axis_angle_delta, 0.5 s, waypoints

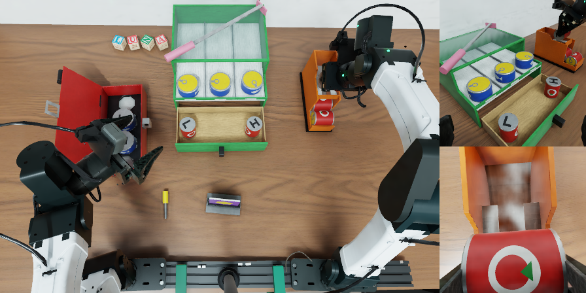R 481 -274 134, 43 1 -90, 3 -100 1, 54. L 280 184 237, 70 -69 -20, -70 -71 0, 94. Camera 72 39 785, 32 -2 -95, 0 -100 3

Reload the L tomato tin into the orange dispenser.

right position: -0.3 0.0 -1.3; rotation: -0.12 0.99 -0.10 1.9; gripper: 1.2
left position: 0.0 0.1 0.0; rotation: 0.73 -0.66 -0.16 0.1; gripper: 9.4
